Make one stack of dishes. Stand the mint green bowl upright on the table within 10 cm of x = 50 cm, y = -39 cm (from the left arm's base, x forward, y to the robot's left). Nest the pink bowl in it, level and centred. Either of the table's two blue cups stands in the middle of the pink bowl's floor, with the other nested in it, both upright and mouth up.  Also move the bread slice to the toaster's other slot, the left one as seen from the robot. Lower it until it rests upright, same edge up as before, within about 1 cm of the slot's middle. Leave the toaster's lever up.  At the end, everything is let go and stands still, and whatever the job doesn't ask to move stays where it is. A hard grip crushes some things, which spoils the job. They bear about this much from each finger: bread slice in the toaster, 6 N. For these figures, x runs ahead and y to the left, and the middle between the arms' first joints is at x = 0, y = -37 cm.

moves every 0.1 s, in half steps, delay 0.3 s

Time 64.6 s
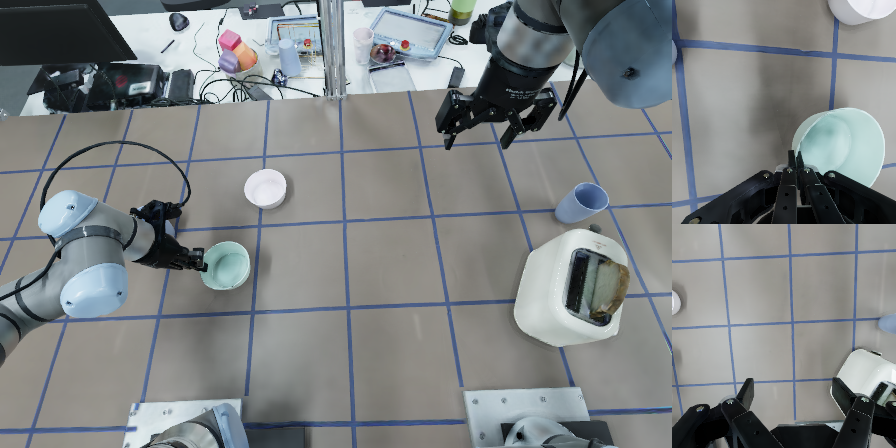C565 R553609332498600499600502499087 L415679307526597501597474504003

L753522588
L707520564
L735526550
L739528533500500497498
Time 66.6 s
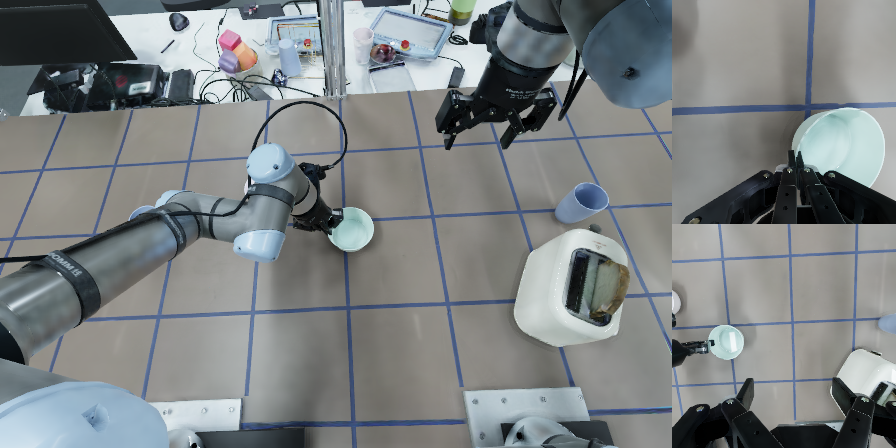C565 R553609332498600499600502499087 L487686329525597501597475504003

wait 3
L502510501
L502518501
L502528501
L502536501
L500534500
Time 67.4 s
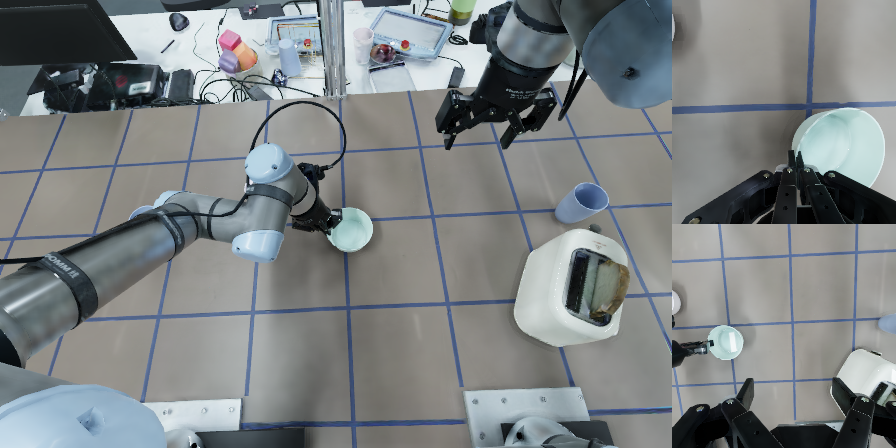C565 R553609332498600499600502499087 L487685329525597501597475504003

L500530500
L500524500
L500518500
L500512500500500500526
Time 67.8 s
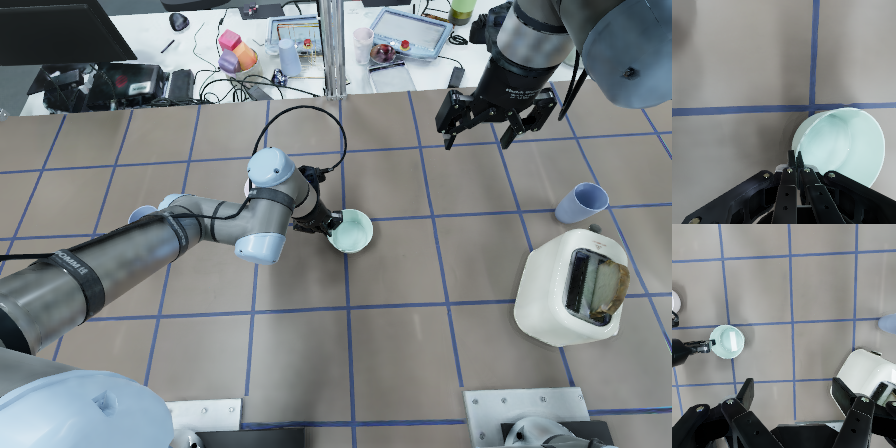C565 R553609332498600499600502499087 L487689329526597501597474504003

L500510500500500500526
L500506500500500500526
L500504500500500500526
L500504500500500500516
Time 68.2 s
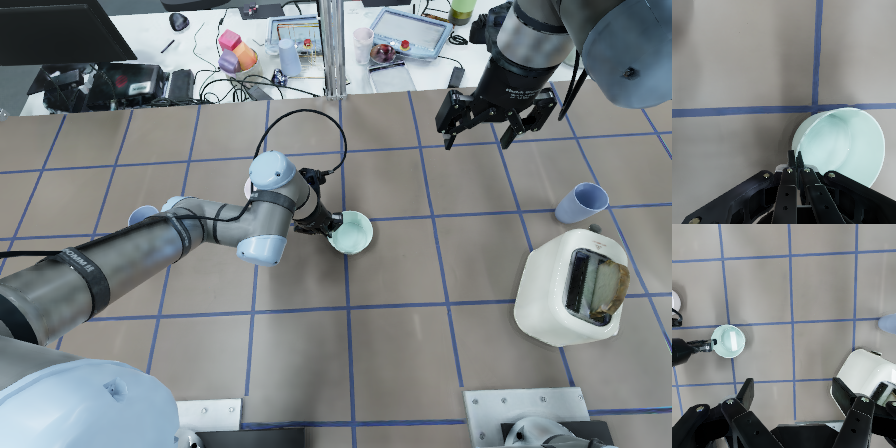C565 R553609332498600499600502499087 L487691329526597501597474504003

hold
hold
hold
hold
